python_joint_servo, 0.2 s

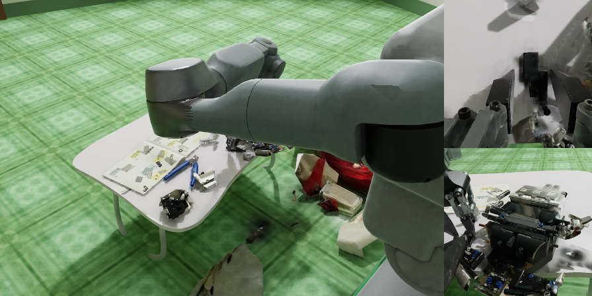R joints -102 71 29 129 17 -13 3, 416 -199 107, 95 16 -28, 16 -99 -2, 101. L joints -14 -80 67 -81 -150 6 -73, 515 -71 15, 26 -1 -97, 12 -99 4, 30. Camera -119 642 716, 55 -58 -60, -72 -69 0
right.servo_j([-1.773, 1.235, 0.501, 2.244, 0.290, -0.218, 0.049])
right.gripper.move(0.101)
left.servo_j([-0.239, -1.393, 1.174, -1.405, -2.626, 0.113, -1.282])
left.gripper.move(0.030)

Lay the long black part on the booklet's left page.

left.servo_j([-0.231, -1.394, 1.175, -1.402, -2.619, 0.112, -1.273])
left.gripper.move(0.026)
